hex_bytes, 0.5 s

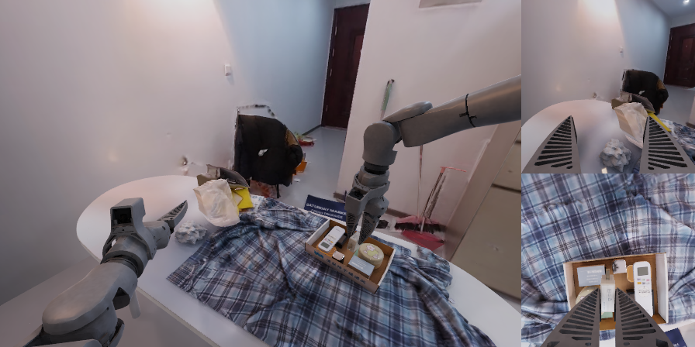R 296 482 495, 1 100 2, -66 -1 75, 23. L -280 350 481, -15 17 97, 99 0 16, 119. Base. Camera 605, 0 46 89, 100 1 0

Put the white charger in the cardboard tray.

66A987AA78158196EAD30800800800800800800031800800800
